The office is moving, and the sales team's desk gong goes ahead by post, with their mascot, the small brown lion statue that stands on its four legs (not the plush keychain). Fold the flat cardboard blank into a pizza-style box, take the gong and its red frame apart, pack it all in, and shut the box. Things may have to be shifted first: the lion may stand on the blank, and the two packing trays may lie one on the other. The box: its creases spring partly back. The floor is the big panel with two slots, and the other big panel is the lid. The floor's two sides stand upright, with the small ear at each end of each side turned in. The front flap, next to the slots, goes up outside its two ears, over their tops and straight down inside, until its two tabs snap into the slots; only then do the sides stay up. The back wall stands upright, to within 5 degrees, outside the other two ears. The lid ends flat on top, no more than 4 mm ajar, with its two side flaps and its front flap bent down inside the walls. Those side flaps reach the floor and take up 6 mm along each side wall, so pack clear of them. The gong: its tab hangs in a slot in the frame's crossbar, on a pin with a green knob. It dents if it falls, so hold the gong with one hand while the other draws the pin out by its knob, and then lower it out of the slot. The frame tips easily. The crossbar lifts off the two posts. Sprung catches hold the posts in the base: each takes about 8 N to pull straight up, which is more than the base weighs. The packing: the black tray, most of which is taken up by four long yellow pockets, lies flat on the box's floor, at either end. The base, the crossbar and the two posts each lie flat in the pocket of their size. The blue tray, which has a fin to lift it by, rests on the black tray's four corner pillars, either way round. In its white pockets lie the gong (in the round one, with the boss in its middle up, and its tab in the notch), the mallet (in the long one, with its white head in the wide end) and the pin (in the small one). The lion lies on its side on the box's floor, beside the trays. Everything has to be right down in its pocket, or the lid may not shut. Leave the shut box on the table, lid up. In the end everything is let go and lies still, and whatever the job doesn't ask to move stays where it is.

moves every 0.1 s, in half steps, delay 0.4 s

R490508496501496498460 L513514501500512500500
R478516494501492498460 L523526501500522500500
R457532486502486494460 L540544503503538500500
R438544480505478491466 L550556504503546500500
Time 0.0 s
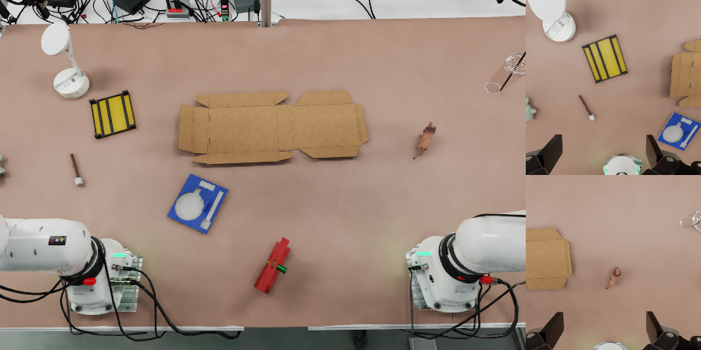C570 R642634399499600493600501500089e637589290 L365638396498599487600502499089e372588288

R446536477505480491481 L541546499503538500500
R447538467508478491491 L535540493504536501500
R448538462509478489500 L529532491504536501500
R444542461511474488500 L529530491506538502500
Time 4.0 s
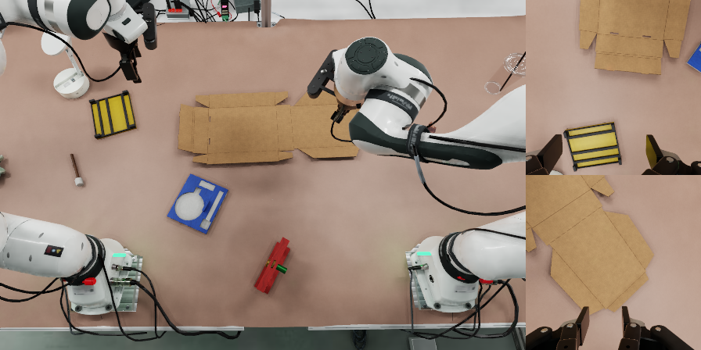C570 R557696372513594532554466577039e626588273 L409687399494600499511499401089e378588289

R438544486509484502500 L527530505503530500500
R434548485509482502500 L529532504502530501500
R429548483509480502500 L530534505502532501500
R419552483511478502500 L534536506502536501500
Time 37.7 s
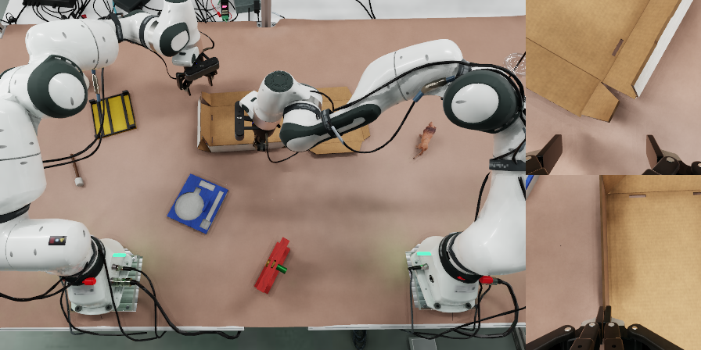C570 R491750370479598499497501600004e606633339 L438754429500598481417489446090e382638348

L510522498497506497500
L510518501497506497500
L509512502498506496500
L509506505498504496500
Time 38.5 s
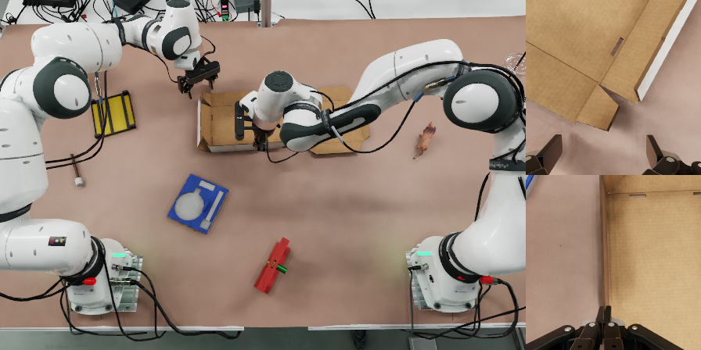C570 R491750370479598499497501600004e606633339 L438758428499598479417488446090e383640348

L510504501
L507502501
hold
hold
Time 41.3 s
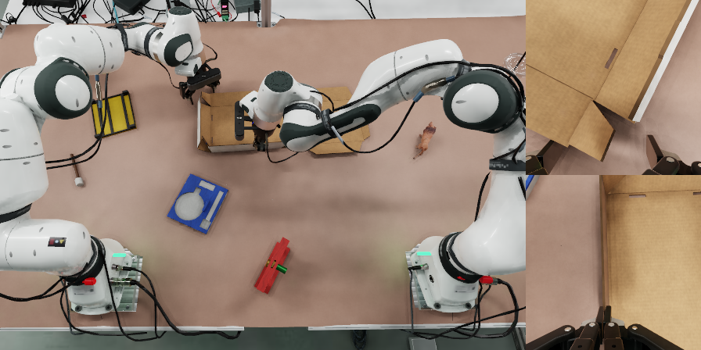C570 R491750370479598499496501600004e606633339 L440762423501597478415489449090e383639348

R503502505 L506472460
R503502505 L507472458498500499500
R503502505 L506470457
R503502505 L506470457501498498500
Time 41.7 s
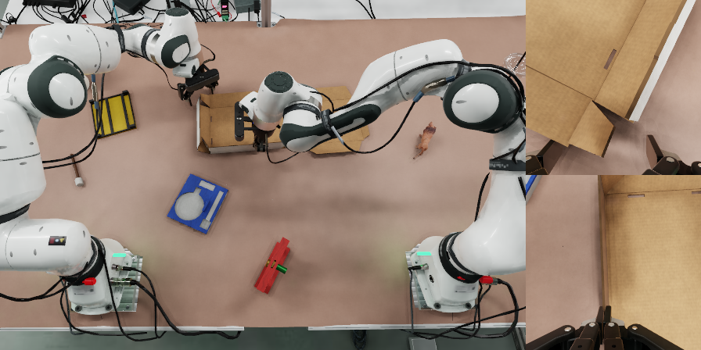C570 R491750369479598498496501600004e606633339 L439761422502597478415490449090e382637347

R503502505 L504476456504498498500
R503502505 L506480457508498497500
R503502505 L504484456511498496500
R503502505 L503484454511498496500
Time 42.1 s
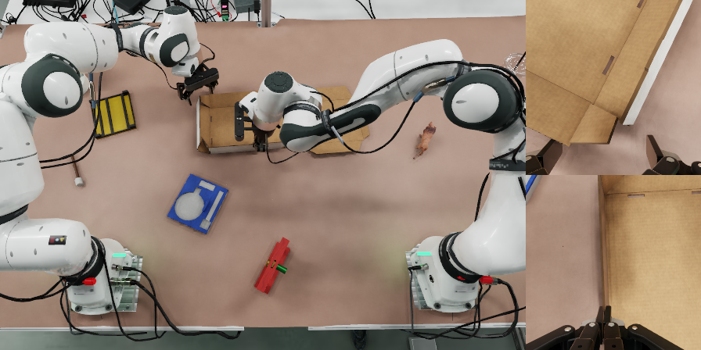C570 R491750369479598498496501600004e606633339 L439758420502597477414490449090e381634346

R503502505 L504488453515498495500
R503502505 L504490453518498495500
R503502505 L504494453518498495500
R503502505 L501494453517500496500
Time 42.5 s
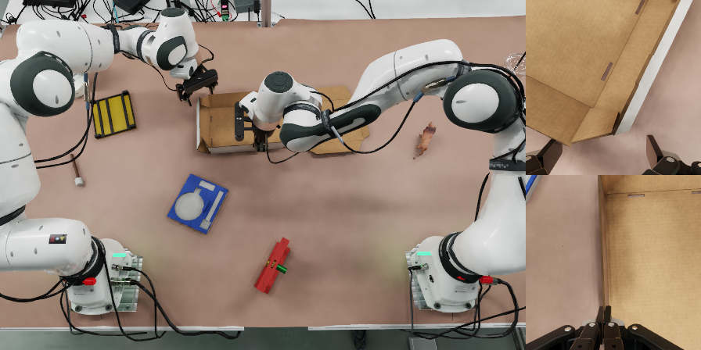C570 R491750369479598498496501600004e606633339 L440756419504598482414494449090e379630344

R503502505 L509496460514500499500
R503502505 L516500466513500503500
R503502505 L524502473512500505500
R503502505 L530504478513500506500
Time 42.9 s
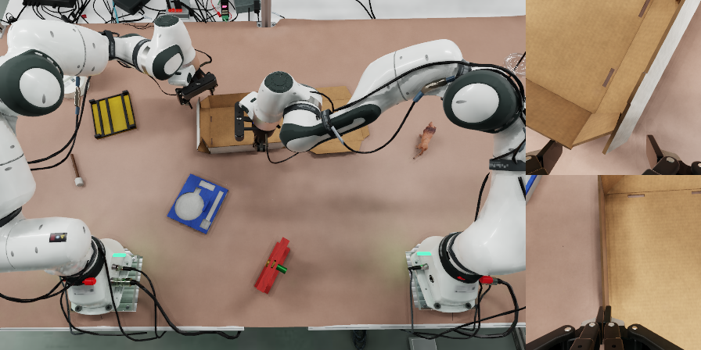C570 R491750369479598498496501600004e606633339 L441756417509599490415503448090e378625342

R503502505 L530496484512500508500
R503502505 L529490485512500511500
R503502505 L529486485511500512500
R503502505 L530480487511502512500
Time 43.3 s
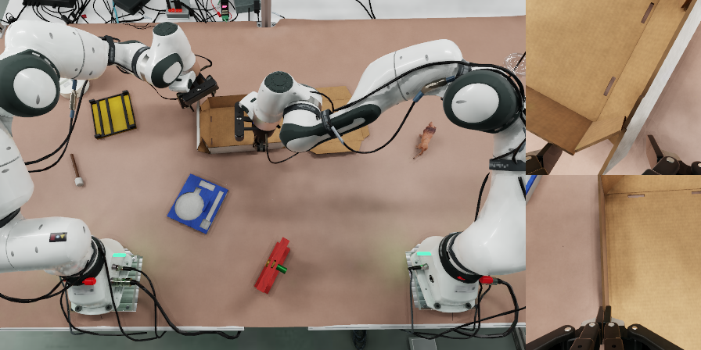C570 R491750369479598498496501600004e606633339 L443757415510599495415506448090e378623340

R503502505 L530482487507500514500
R503502505 L529484488501498517500
R503502505 L530484489498494517500
R503502505 L532486494497494519500
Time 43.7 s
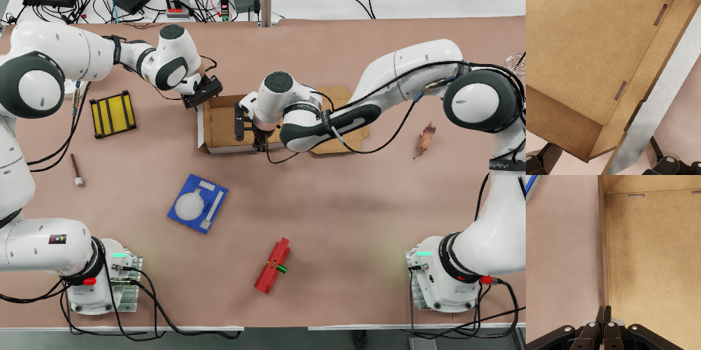C570 R491750369479598498496501600004e606633339 L446756415508600499415506448090e380622340

R503502505 L531490495498494514500
R503502505 L531494498497494516500
R503502505 L531498498495492514500
R503500505 L530502499494490516500
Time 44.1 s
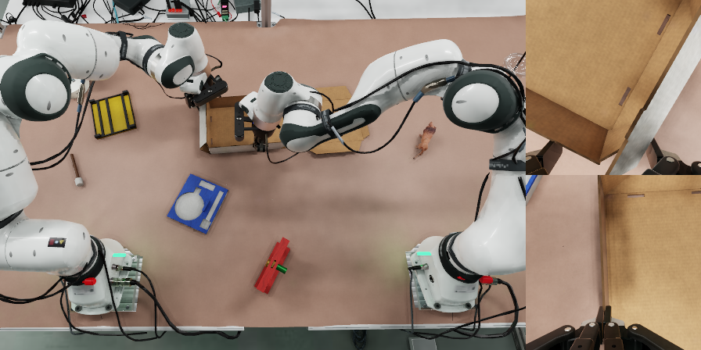C570 R491750369479598498496501600004e606633339 L448754414502600498415501447090e384622339

R503502505 L531504501495490514500
R503502505 L530506502498492511500
R503502505 L526508504500494506500
R503502505 L521508503502496504500
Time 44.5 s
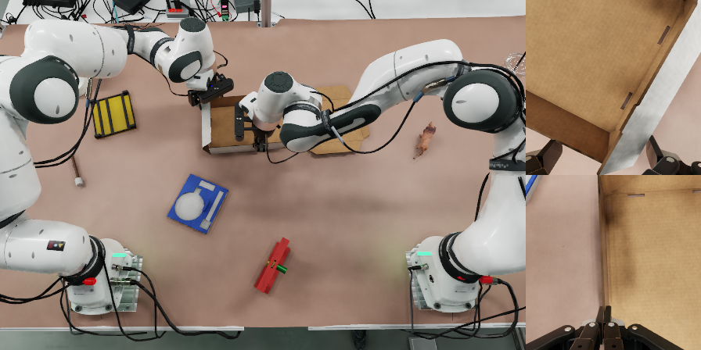C570 R491750369479598498496501600004e606633339 L450752413495600494417493445090e388622338

R503502505 L517508502
R503502505 L516508503
R503502505 L516508503
R503502505 L516508503
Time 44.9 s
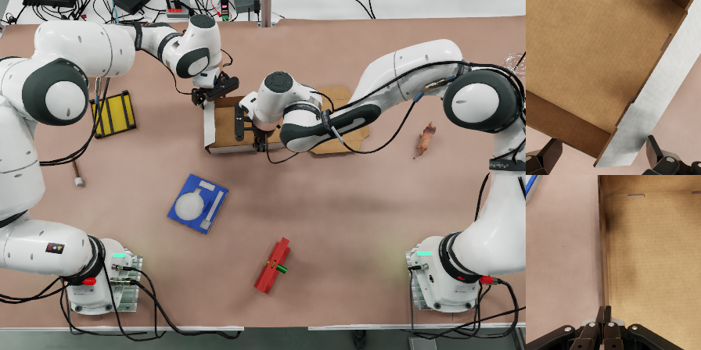C570 R491750369478598498496501600004e606633339 L452752413491599491419487443090e391625339

R503502505 L511510502
R503502505 L507510501
R503502505 L502510501
R503502505 L497510500
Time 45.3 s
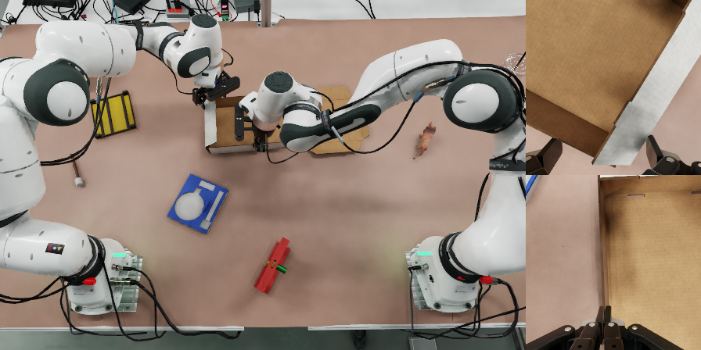C570 R491750369478598498496501600004e606633339 L453752413490599491420487442090e391625339

R503502505 L497508500
R503502505 L497508500
R503502505 L497508500
R503502505 L497508500
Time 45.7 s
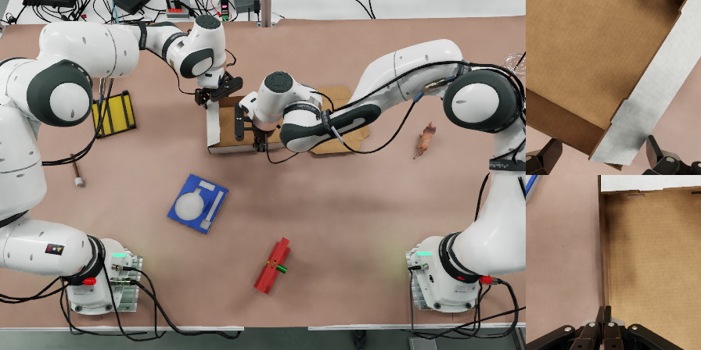C570 R491750369478598498496501600004e606633339 L454752413489599492420487441090e392626339

R503502505 L497508500
R503500505 L497506500
R503502505 L497506500
R503502505 L497506500
R503502505 L497506500
R503502505 L497506500
R503502505 L497506500
R503502505 L497506500
R503502505 L497506500
R503502505 L499504502
R503502505
R503502505 L499496502
R503502505 L500490503
R503500505 L500486503
R503502505 L500486503
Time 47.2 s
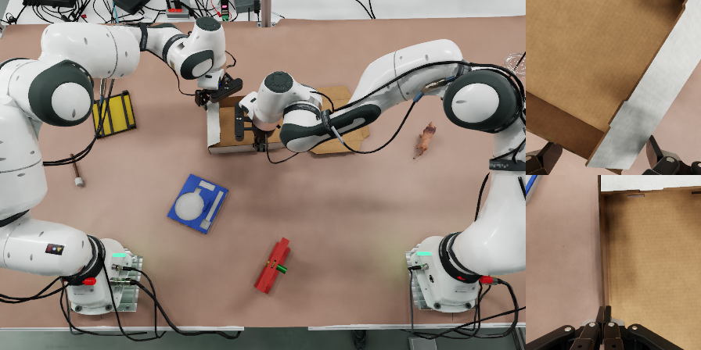C570 R491750369478598498496501600004e606633339 L454754413489599492420487441090e392627340

R503502505 L498484499498498506500
R503502505 L498480493494494510500
R503502505 L496478489488492516500
R503502505 L498478485486490519500
R503500505 L506484484486488517500
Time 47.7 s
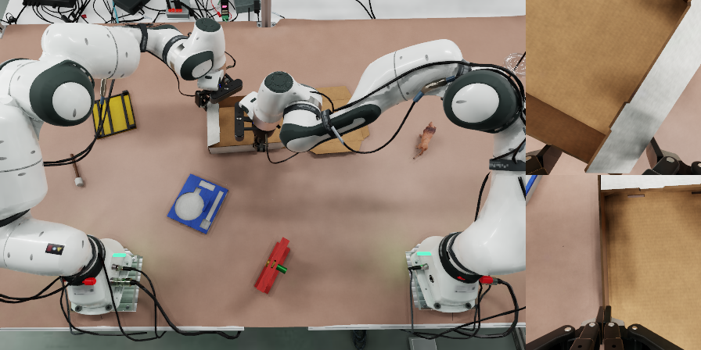C570 R491750369478598498496501600004e606633339 L454754413490599492420487441090e393627340

R503502505 L513492488488488514500
R503500505 L519498490489488509500
R503500505 L522500490491486508500
R503500505 L529502491493486505500
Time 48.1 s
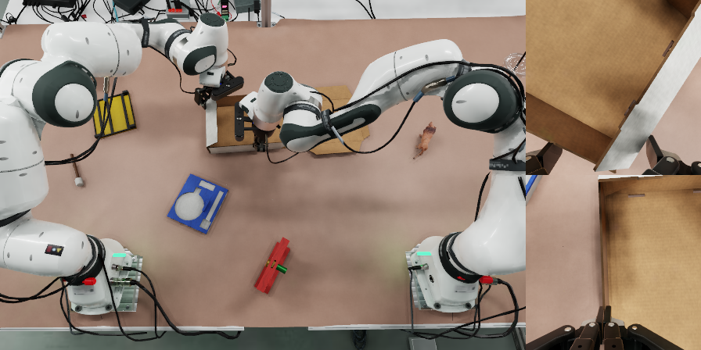C570 R491750369478598498496501600004e606633339 L453751413485598489422481440090e394628340

R503502505 L536504489493488502500
R503502505 L539506489494488500500
R503500505 L540508487494488500500
R503500505 L540508487496486499500
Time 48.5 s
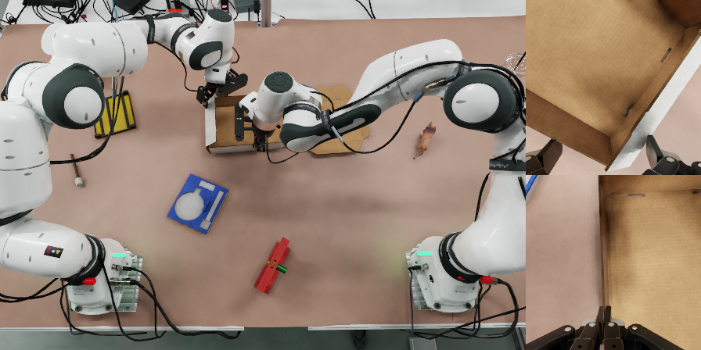C570 R491750369478598498496501600004e606633339 L454750412480597484427475436090e397631341

R503502505 L540510487494486498500
R503500505 L537510488494488498500
R503500505 L532514488498488493500
R503500505 L525518487504486490500
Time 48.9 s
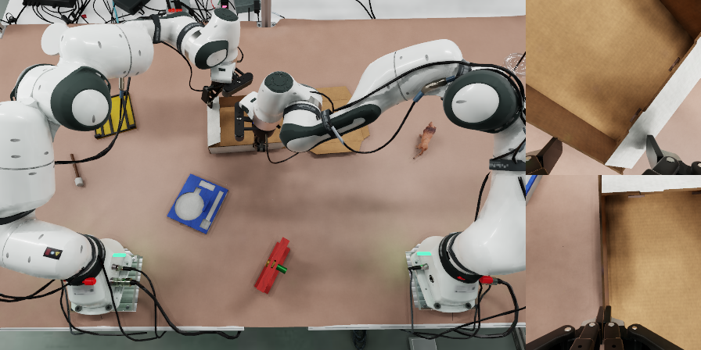C570 R491750369478598498496501600004e606633339 L458750413480597484430474434090e399633341

R503500505 L522520487509484484500
R503502505 L514524483511484481500
R503502505 L503520479512484484500
R503500505 L490514475510486485500
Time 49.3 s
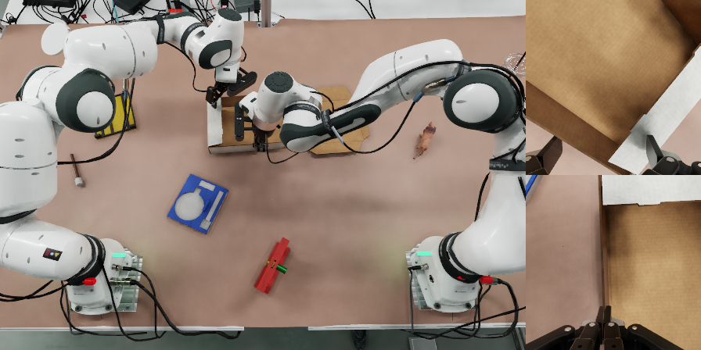C570 R491750369478598498496501600004e606633339 L461750413481597484432476431090e400634341

R503500505 L484504473505488491500
R503500505 L478498473501492496500
R503500505 L477494475497494500500
R503500505 L477492477
